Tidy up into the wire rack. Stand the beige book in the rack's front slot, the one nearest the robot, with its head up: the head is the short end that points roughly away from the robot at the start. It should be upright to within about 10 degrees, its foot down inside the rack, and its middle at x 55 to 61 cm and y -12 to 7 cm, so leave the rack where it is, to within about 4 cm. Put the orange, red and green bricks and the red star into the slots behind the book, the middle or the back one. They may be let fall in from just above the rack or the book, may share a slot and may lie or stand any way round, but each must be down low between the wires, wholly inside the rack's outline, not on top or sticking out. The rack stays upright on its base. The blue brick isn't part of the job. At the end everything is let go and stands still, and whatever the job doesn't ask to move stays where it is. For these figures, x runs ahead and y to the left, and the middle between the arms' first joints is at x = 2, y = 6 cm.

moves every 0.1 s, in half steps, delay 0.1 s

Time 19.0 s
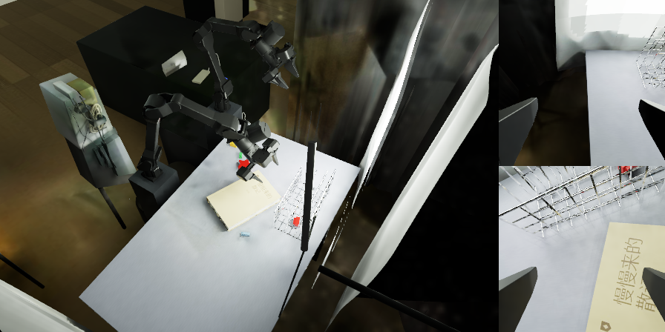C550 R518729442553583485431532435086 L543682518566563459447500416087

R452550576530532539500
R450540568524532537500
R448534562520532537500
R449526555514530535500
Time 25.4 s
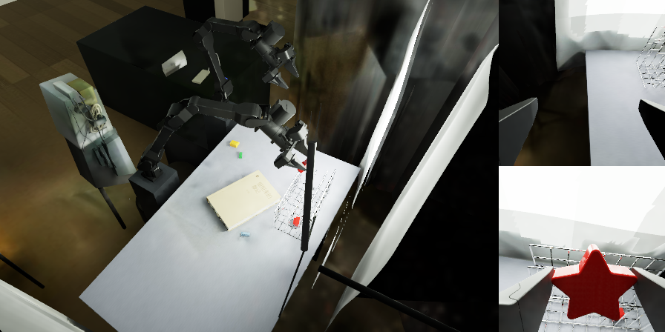C550 R550697425574551456455488411058 L543682518566563459447500416087

R514514491498502487490
R513516490498502487490
R513518490499500489490
R514518493499500489490
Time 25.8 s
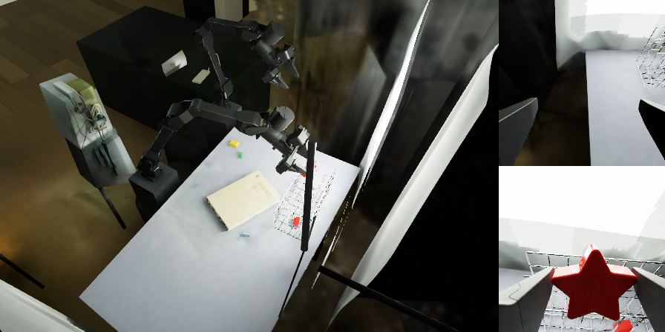C550 R553700423577544455453491412058 L543682518566563459447500416087

R513520494499500489490
R513520494498502487490
R512520492498502487490
R512520492498500487490
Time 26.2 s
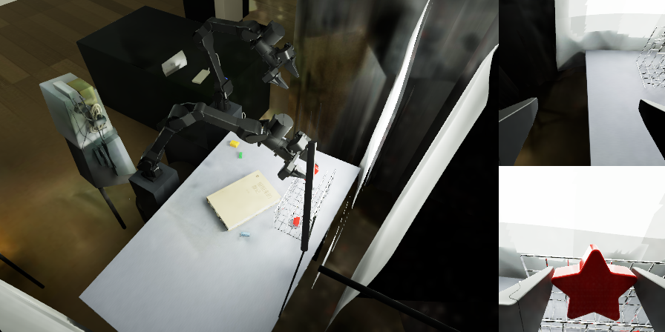C550 R555704422580538454452494412058 L543682518566563459447500416087

R510520493497500488490
R508522494498502490490
R507522497499502489490
R507522497498500487490
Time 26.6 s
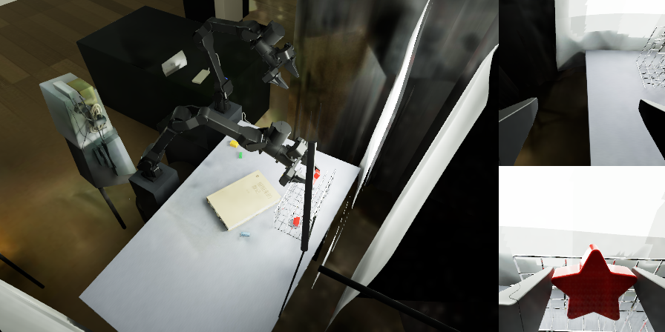C550 R557708420583531453451497413058 L543682518566563459447500416087

R505524497498500490490
R504522498499500494490
R502516499
R500510500
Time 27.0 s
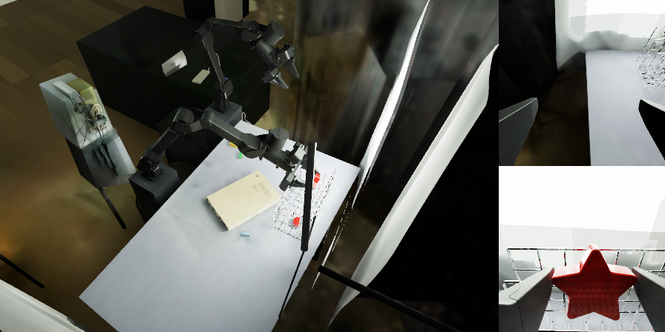C550 R558713420584525452451499413058 L543682518566563459447500416087

R501506502499500498525
R500502500499500498525
R500500500500500500524
hold
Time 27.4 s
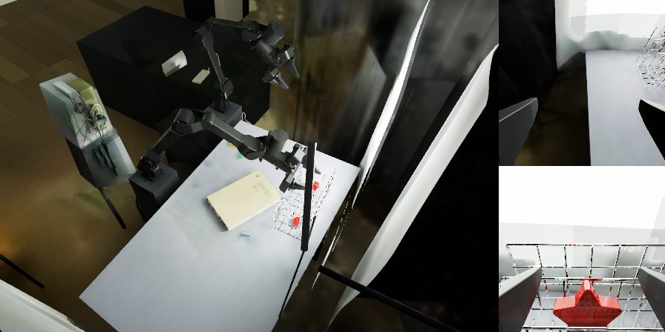C550 R558714420584524452451499413082 L543682518566563459447500416087

hold
hold
hold
hold
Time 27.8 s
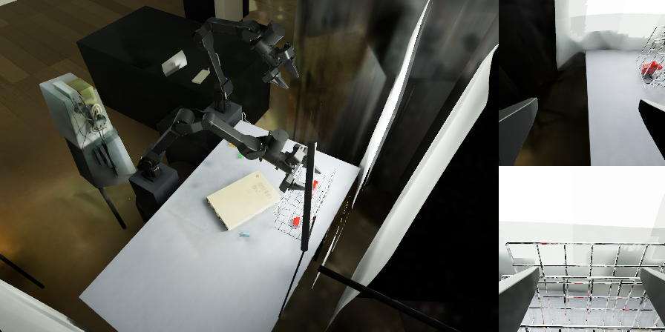C550 R558714420584525452451499413083 L543682518566563459447500416087

R487486506500498504500
R476472514502496510500
R463464520504494518470
R456468528505494524470
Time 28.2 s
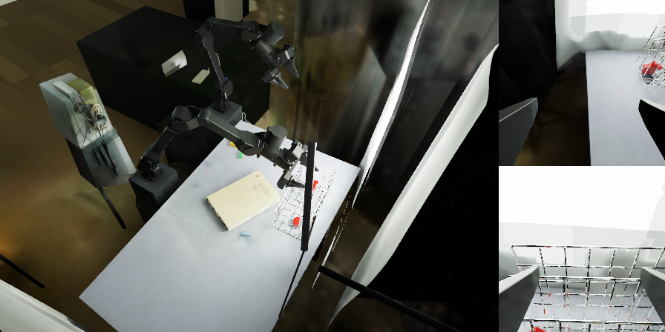C550 R555710421584529453452498412076 L543682518566563459447500416087

R470482516503496516484
R492494506501498506506
hold
hold
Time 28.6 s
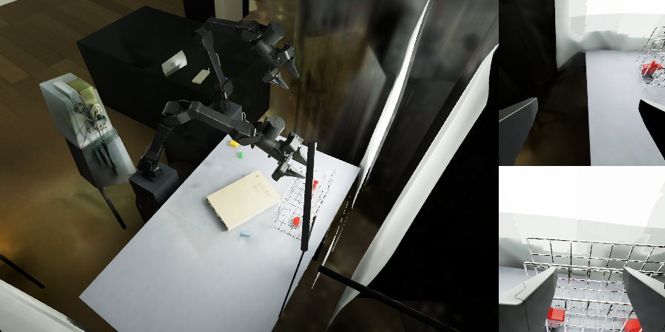C550 R550707424582537456455495411053 L543682518566563459447500416087

hold
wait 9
R493510519504498503500
R475536574510488513500
R442570640520478528500
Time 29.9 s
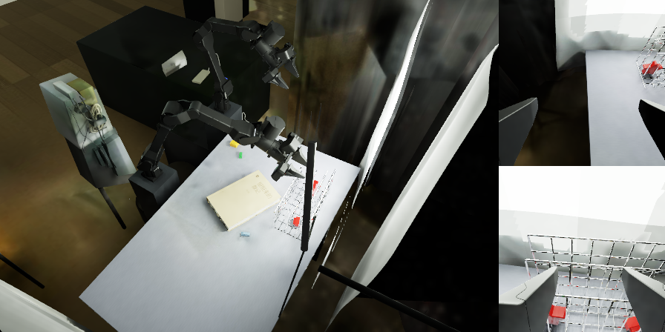C550 R549708427582540458456496410052 L543682518566563459447500416087

R402596690524472542500
R359610706525470552500
R320616691520470557500
R298606657516474557500
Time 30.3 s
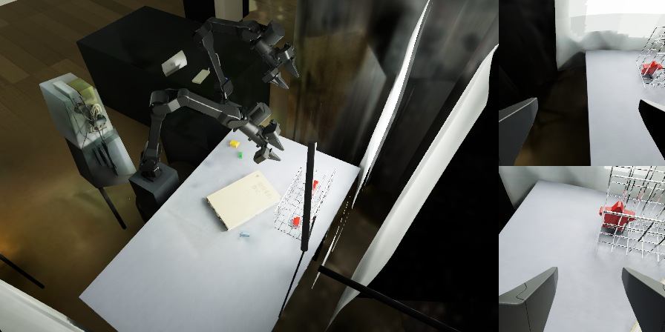C550 R526726464571568481474500403052 L543682518566563459447500416087

R302592614509480551500
R335568572504486540500
R396540534500492524500
R459514511501498511500
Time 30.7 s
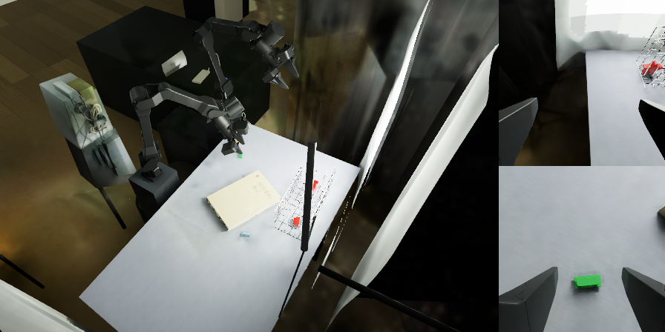C550 R491742485548588493486499401052 L543682518566563459447500416087

R492500502
hold
hold
hold
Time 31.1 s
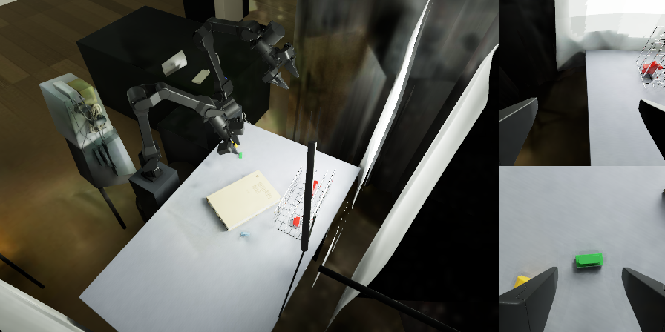C550 R487742486545589493487499401052 L543682518566563459447500416087

R504510498500494500500
R507520497499490498500
R507524497499488498500
R508526498500490500500
R511524499500494500500
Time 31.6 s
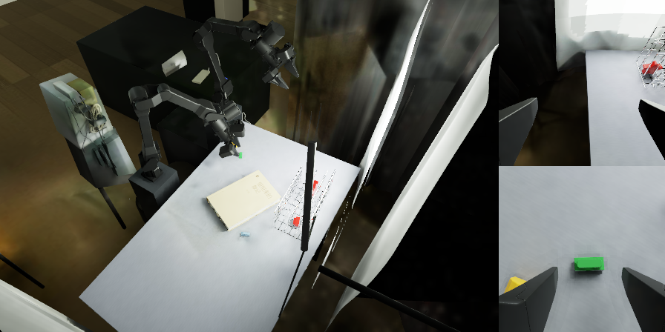C550 R489746485546588496493499400052 L543682518566563459446500416087

R511526499
R510520498
R508516498
R503508501500500500460
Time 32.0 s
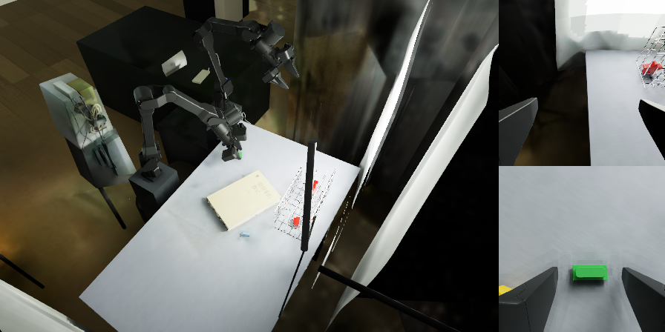C550 R490750485546589497494499400052 L543682518566563459446500416087

R500502500500500500460
R499502498501500502462
R500500500500498500477
R500500500500500500478
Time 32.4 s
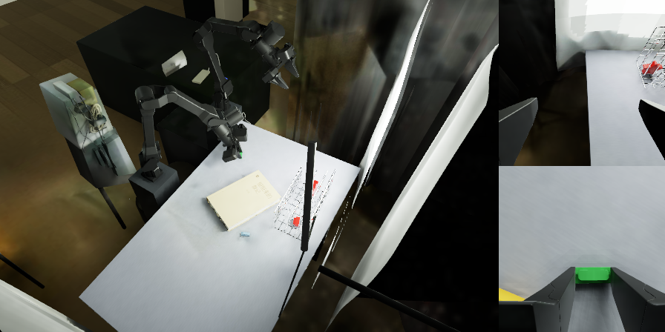C550 R491751485546589497494499400023 L543682518566563459446500416087

R500502500500500500478
R507484492500502500490
R515466484500504500490
R533446467498510490490
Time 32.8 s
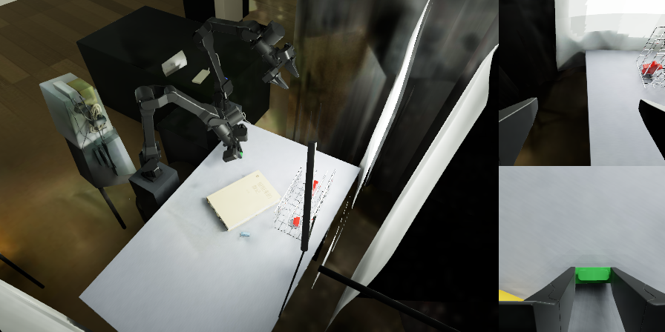C550 R492749484546589496493499400023 L543682518566563459446500416087

R548440451497512484490
R559436441496514478490
R563434437495514476490
R565434436493514475490
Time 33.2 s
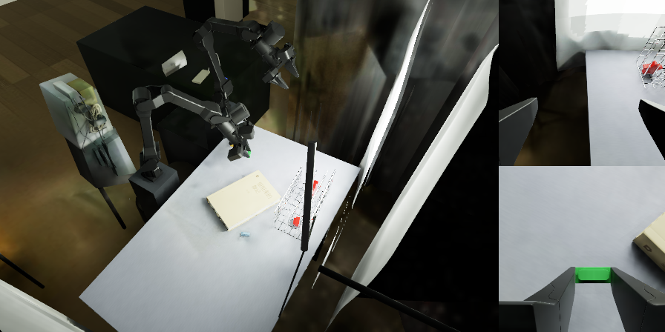C550 R502738474555583490485499401023 L543682518566563459446500416087

R564436434493512475490
R565438432491512476490
R568438433491514476490
R566440433489514476490
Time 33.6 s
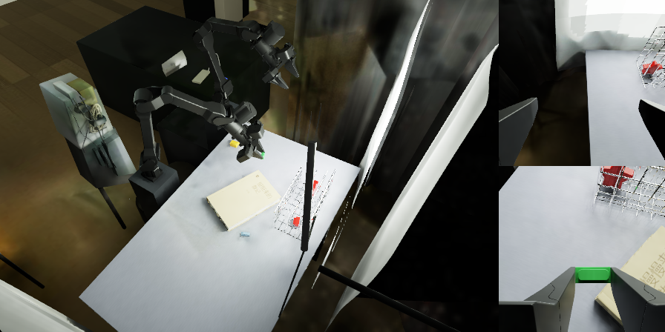C550 R515725461568571481476497403023 L543682518566563459446500416087

R566440433489514476490
R566440433489512476490
R566440433489512476490
R564442434488512479490
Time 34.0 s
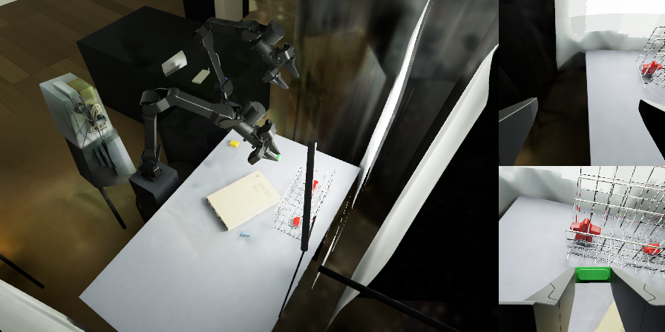C550 R529713447576557469466494406023 L543682518566563459446500416087

R562446435489512481490
R550454447490510485490
R538464460491508486490
R519482480495504494490
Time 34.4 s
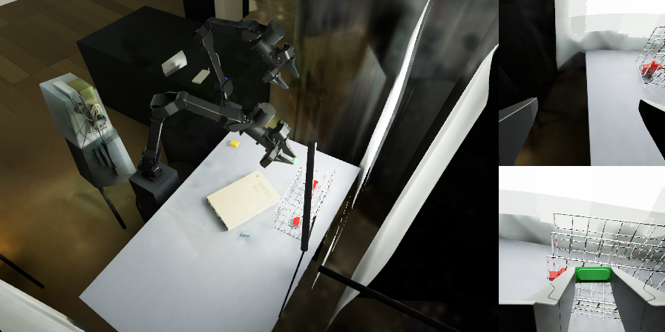C550 R540704435580545460459492409023 L543682518566563459446500416087

R506494495
hold
hold
hold
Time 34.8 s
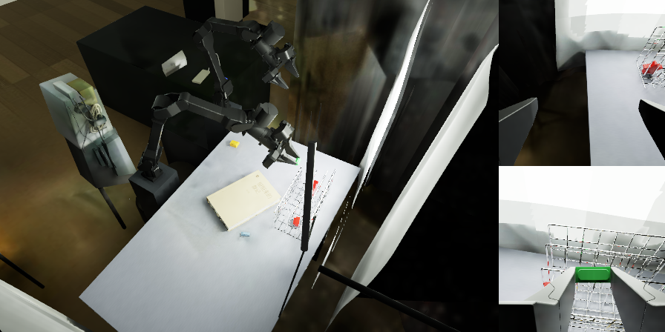C550 R542702434580543458457492410023 L543682518566563459446500416087

hold
R508506494499500498490
R515508489499502494490
R518512487499502494490
R518514487501502493490
R518512487501502493490
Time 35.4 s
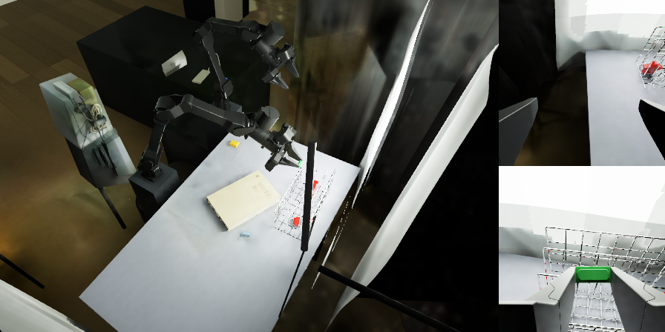C550 R545704432581540457456493410023 L543682518566563459446500416087

R518514487499502494490
R518514487499502494490
R520512486499502494490
R519514489499502494490
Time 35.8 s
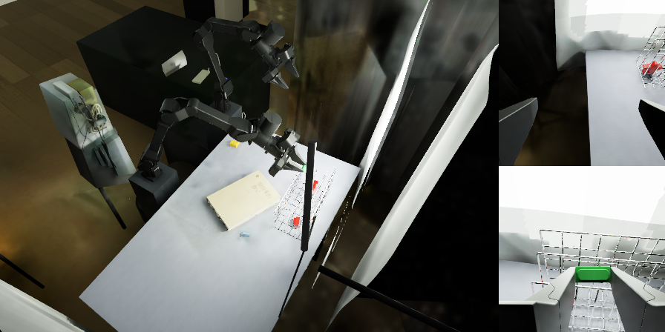C550 R548707429582537456455494411023 L543682518566563459446500416087

R518512487499502494490
R516514488499502494490
R516516488499502494490
R516514488499502494490
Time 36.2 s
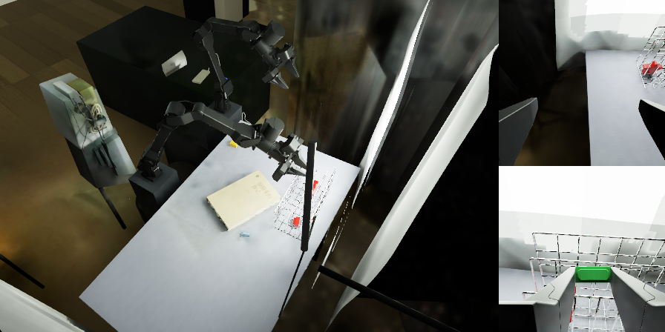C550 R552710427583533455453496412023 L543682518566563459446500416087

R516516488499502494490
R515516489501502493490
R515518489499502494490
R513520490499502494490
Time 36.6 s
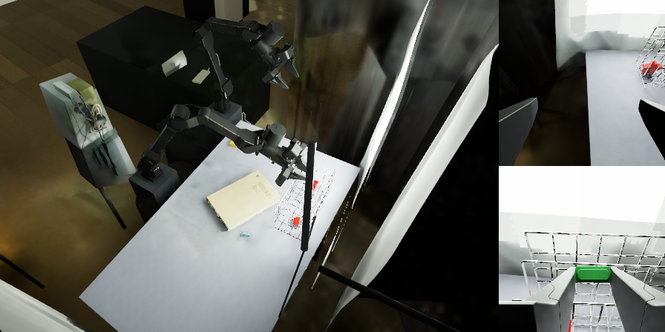C550 R555714425584529453452497412023 L543682518566563459446500416087

R514520491499502494490
R510524493499500494490
R508524494
R505520496
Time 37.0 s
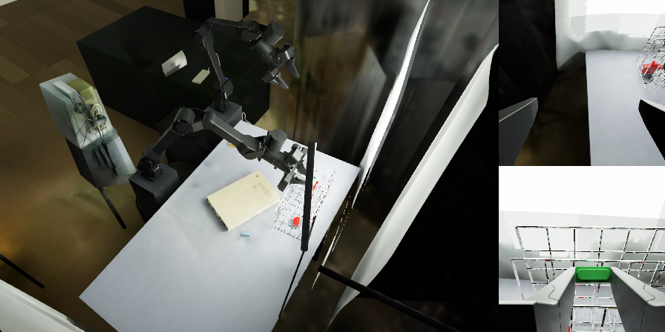C550 R557718423584525452451499413023 L543682518566563459446500416087

R503514496
R500506500500500500527
R500504500500500500527
R500502500500500500524
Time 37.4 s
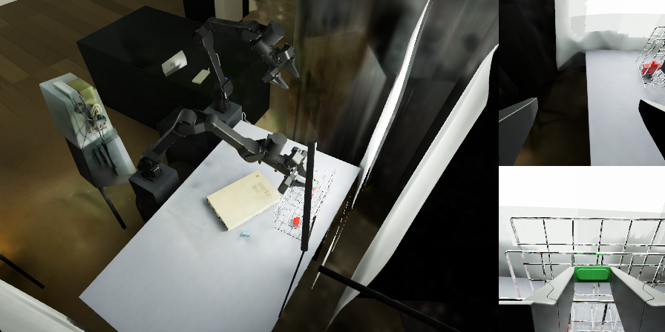C550 R557720423584525453451499413035 L543682518566563459446500416087

hold
hold
hold
hold
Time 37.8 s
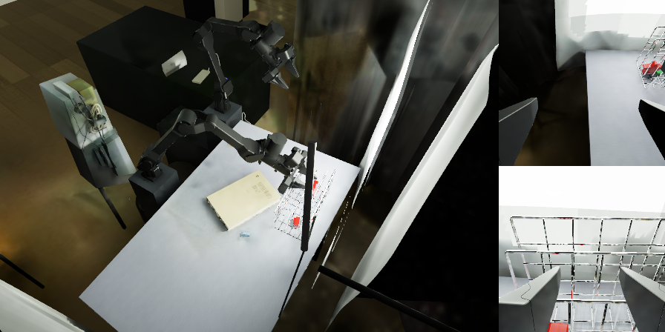C550 R557721423584525453451499413048 L543682518566563459446500416087

hold
R487486506502500504508
R475472512502498510508
R461466521504494518500
R457466525505492524500
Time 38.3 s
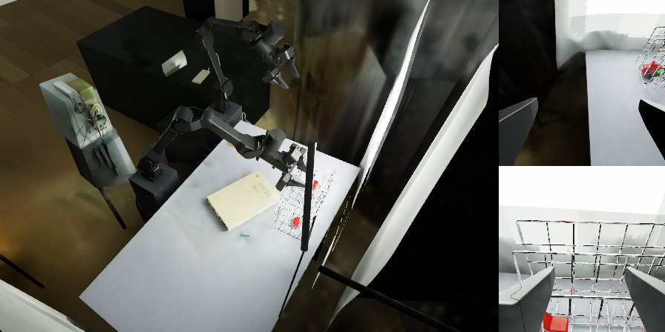C550 R554717424584529454452497412056 L543682518566563459446500416087

R473482517503494516500
R489494505
hold
hold
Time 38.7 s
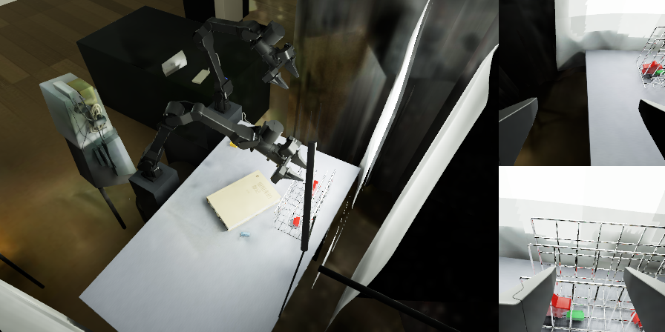C550 R550714427582537457455495411055 L543682518566563459446500416087

hold
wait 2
R498504514498496505500
R489522556495480518500
R472546613491456533500
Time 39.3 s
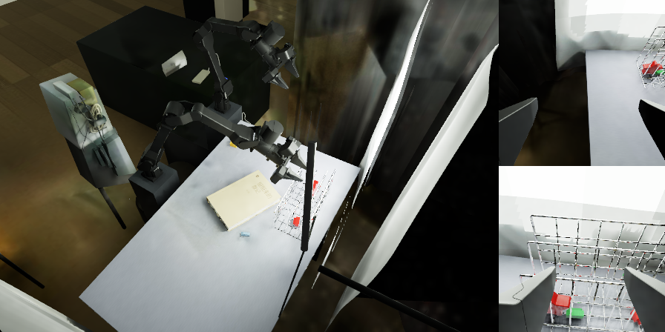C550 R549714429582539458457494410055 L543682518566563459446500416087

R444570662487434548500
R408584689484420556500
R371586700485410558500
R338584696486404555500
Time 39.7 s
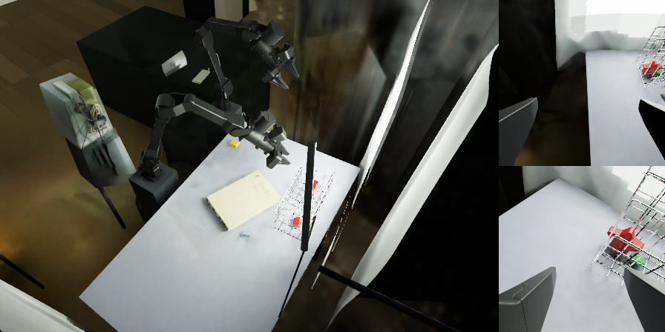C550 R535728462576564493508480402055 L543682518566563459446500416087

R316574671491404551500
R308560642495410546500
R324542605500424538500
R359528571502444528500
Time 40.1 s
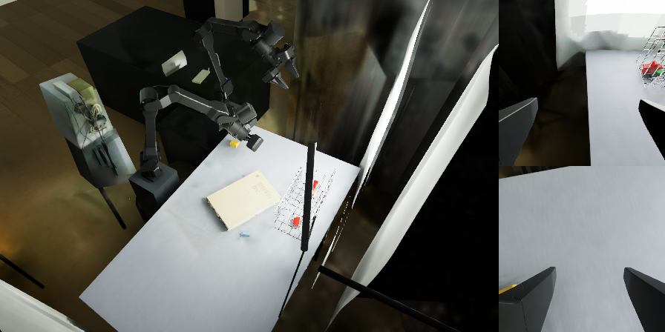C550 R498740494541586530570491429055 L543682518566563459446500416087

R412516539501466517500
R463506515502486508500
R494500501
hold
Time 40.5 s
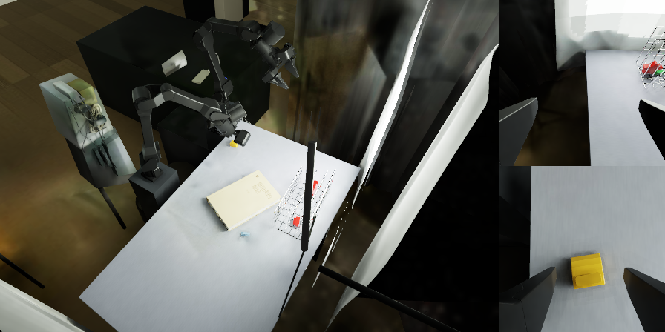C550 R483742501525589538583500445055 L543682518566563459446500416087

hold
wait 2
R500506500486496507500
R498512501473490513500
R498514501468488517500
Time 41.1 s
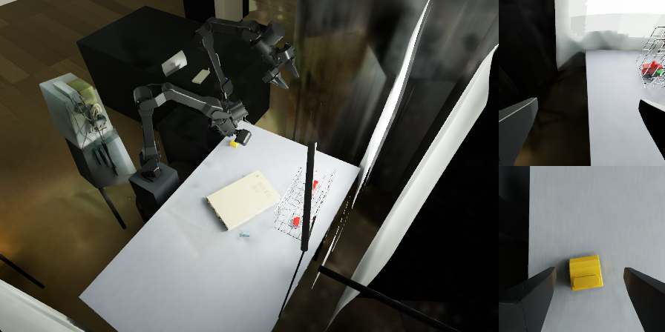C550 R483743502522592534585500447055 L543682518566563459446500416087

R497514499468490517500
R500510500474490515500
R499510498476490514500
R499510498479492512500
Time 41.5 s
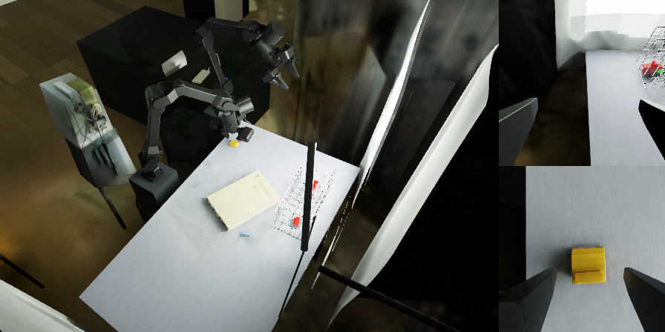C550 R483745501509598516589499454055 L543682518566563459446500416087

R499508498480494509500
R499510498486496507500
R500510500489496505500
R501518502495498504500
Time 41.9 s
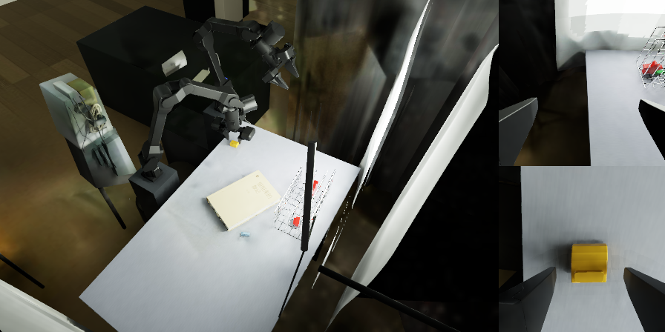C550 R483747501502600504591500458055 L543682518566563459446500416087

R501522502
R500522500
R500518500
R500508500500500500460
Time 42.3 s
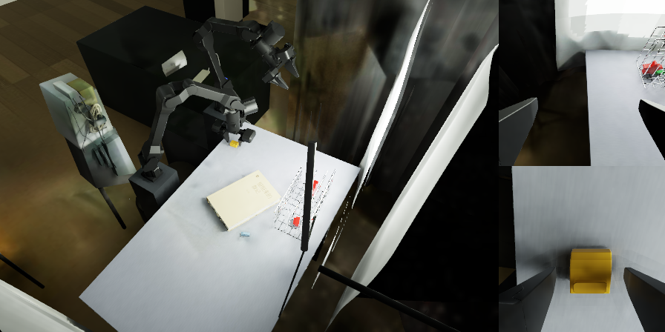C550 R483751501501600503591500458055 L543682518566563459446500416087

R500504500500500500460
R500502500498500501460
R500502500498500501474
R500502500500500500474
